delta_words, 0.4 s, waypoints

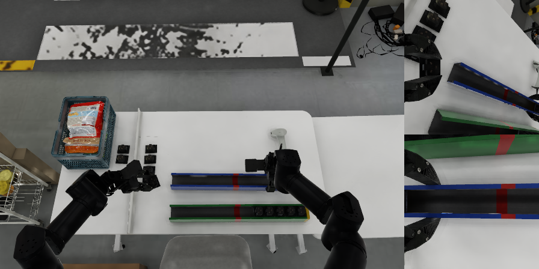R 270 1323 426, 0 100 0, 2 0 100, 62. L -224 1271 417, 55 79 28, 40 5 -92, 32. Camera 1362, -1 90 45, 100 1 0

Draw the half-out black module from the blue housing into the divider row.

R right 0 tipaway 0 close 41 L left 15 down 6 near 14 tipnear 1 ccw 18 tipright 1 close 32
